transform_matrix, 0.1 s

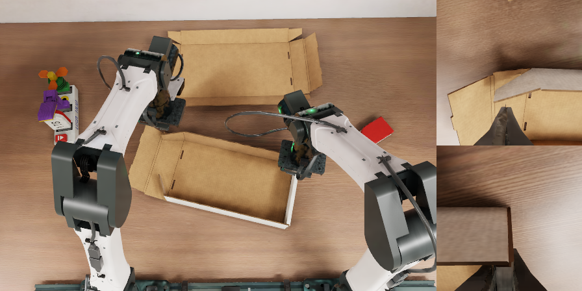R 282 -153 38, -9 -3 -100, -24 -97 5, 9. L 385 165 94, -3 0 -100, -23 -97 1, 0. Camera 33 30 886, 35 1 -94, -1 -100 -1
right matrix: 0.967 -0.237 -0.091 0.282 -0.240 -0.970 -0.029 -0.153 -0.082 0.050 -0.995 0.038; gripper: 0.009
left matrix: 0.972 -0.233 -0.030 0.385 -0.233 -0.972 -0.002 0.165 -0.029 0.009 -1.000 0.094; gripper: 0.000

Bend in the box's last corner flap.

right gripper: 0.000
left matrix: 0.966 -0.258 -0.022 0.404 -0.258 -0.966 0.000 0.164 -0.021 0.006 -1.000 0.061
